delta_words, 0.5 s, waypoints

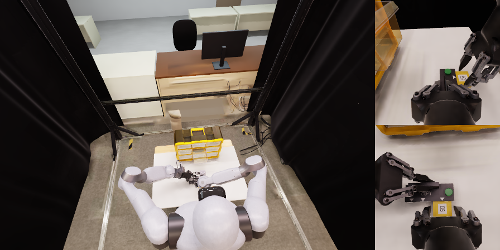R 71 1346 439, -2 96 27, 100 1 5, 59. L 45 1336 494, 76 64 5, 7 0 -100, 13. Camera 1383, -2 78 63, 100 3 0

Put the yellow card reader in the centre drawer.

R right 1 down 4 near 1 tipaway 0 close 23 L right 0 tipaway 0 close 11
